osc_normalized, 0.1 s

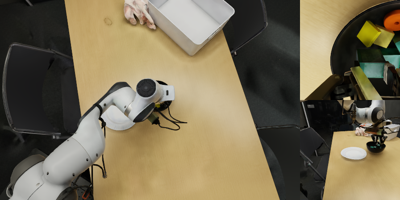R 790 -164 74, 20 -11 -97, 22 97 -6, 36. Camera 569 -243 1078, 18 12 -98, 54 -84 0

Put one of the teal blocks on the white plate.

[-0.058, 0.038, 0.068, 0.014, 0.004, -0.100, 0.99]
